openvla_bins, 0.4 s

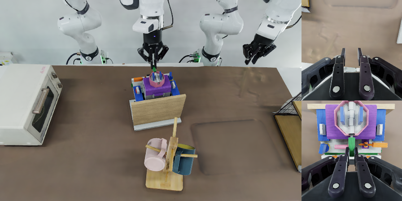R 12 -154 833, 3 77 64, -98 16 -14, 12. L 443 -175 835, -2 58 81, -99 9 -9, 28. Camera 884, 2 -58 -81

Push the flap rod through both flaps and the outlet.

129 131 125 128 128 128 0 128 128 128 128 128 128 81
